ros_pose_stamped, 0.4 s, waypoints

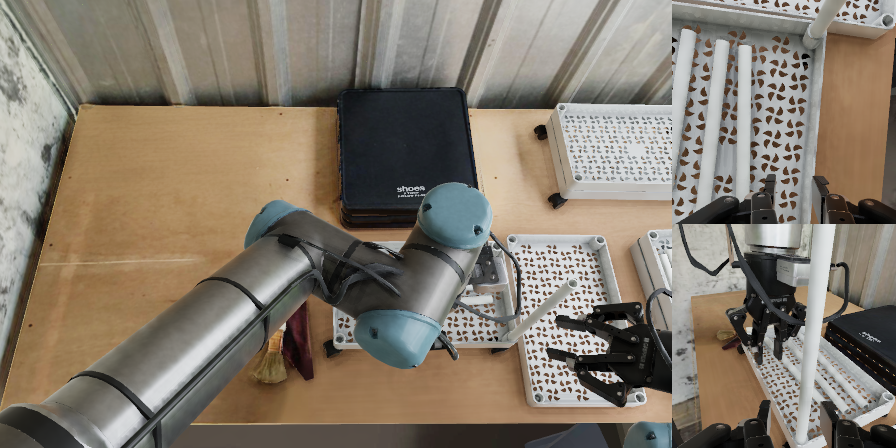R 310 -279 153, 39 77 -51, 89 -45 1, 44. L 356 -104 84, -9 -4 -100, -100 -4 9, 33. Camera 120 52 878, 46 -3 -89, -3 -100 2
right_pose: {position: {x: 0.3102, y: -0.2791, z: 0.1533}, orientation: {x: -0.737, y: -0.457, z: -0.424, w: 0.259}}
right_gripper: {position: 0.0439}
left_pose: {position: {x: 0.3557, y: -0.1039, z: 0.0836}, orientation: {x: 0.722, y: -0.690, z: -0.019, w: 0.043}}
left_gripper: {position: 0.0335}

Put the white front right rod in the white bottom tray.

right_pose: {position: {x: 0.3160, y: -0.2819, z: 0.1557}, orientation: {x: -0.730, y: -0.448, z: -0.441, w: 0.269}}
right_gripper: {position: 0.0436}
left_pose: {position: {x: 0.3462, y: -0.1082, z: 0.0836}, orientation: {x: 0.714, y: -0.696, z: 0.032, w: 0.070}}
left_gripper: {position: 0.0332}
